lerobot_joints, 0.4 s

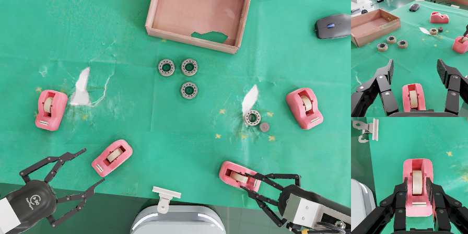R joints 45 -33 -39 65 -55 -60 -15, 330 -166 54, 26 72 -65, 94 -33 0, 29. L joints -28 32 21 -59 29 68 29, 378 176 170, 51 -80 -32, -84 -54 0, 66. Camera 451 2 709, 5 1 -100, 1 -100 -1
{"right_j1.pos": 44.8, "right_j2.pos": -33.2, "right_j3.pos": -39.0, "right_j4.pos": 64.5, "right_j5.pos": -54.6, "right_j6.pos": -59.6, "right_j7.pos": -15.2, "right_grip.pos": 29, "left_j1.pos": -28.5, "left_j2.pos": 32.3, "left_j3.pos": 21.4, "left_j4.pos": -58.7, "left_j5.pos": 29.4, "left_j6.pos": 68.0, "left_j7.pos": 29.2, "left_grip.pos": 66}

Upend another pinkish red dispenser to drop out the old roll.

{"right_j1.pos": 39.3, "right_j2.pos": -27.1, "right_j3.pos": -32.8, "right_j4.pos": 65.4, "right_j5.pos": -44.3, "right_j6.pos": -63.6, "right_j7.pos": -19.2, "right_grip.pos": 54, "left_j1.pos": -13.5, "left_j2.pos": 26.8, "left_j3.pos": 20.2, "left_j4.pos": -76.4, "left_j5.pos": 30.1, "left_j6.pos": 44.3, "left_j7.pos": 25.0, "left_grip.pos": 80}
